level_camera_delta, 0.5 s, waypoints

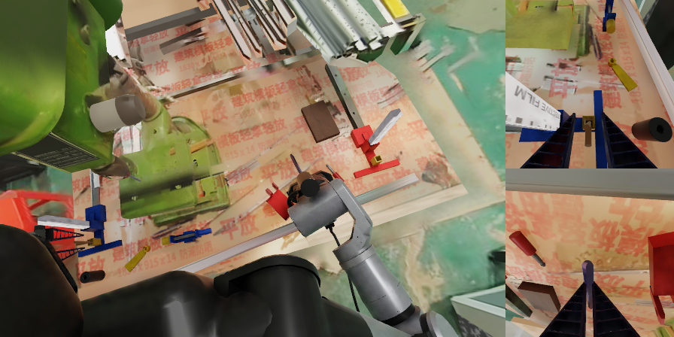R 69 791 197, 1 93 36, -90 16 -40, 10. L -590 750 20, 75 63 20, 26 0 -97, 36. Camera 843, -11 95 29, 99 11 0

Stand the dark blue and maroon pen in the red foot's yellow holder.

R564468515513452454490 L493494498500500500501
